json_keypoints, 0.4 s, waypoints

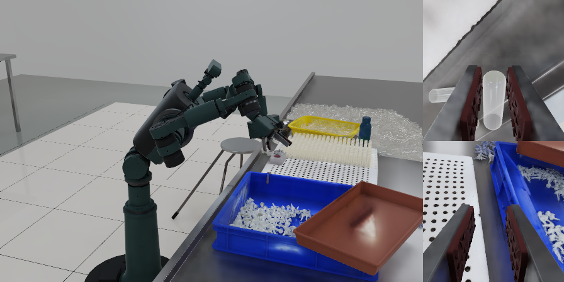R 686 -232 200, 72 -50 -49, -48 -86 18, 19. L 648 89 57, 16 -5 -99, -87 -47 -11, 14. Base. Camera 394 -1923 826, 0 94 -34, 100 0 0
{"right": {"points": [600.4, -172.0, 258.8, 695.6, -215.1, 196.7, 677.2, -248.5, 203.8]}, "left": {"points": [629.3, 95.6, 175.0, 633.3, 81.0, 54.7, 663.2, 97.2, 58.6]}, "base": [0.0, 0.0, 0.000]}

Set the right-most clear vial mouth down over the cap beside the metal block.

{"right": {"points": [600.3, -172.0, 258.7, 695.6, -215.1, 196.7, 677.2, -248.4, 203.8]}, "left": {"points": [616.1, 120.3, 181.3, 637.6, 78.5, 69.9, 663.3, 93.4, 73.3]}}
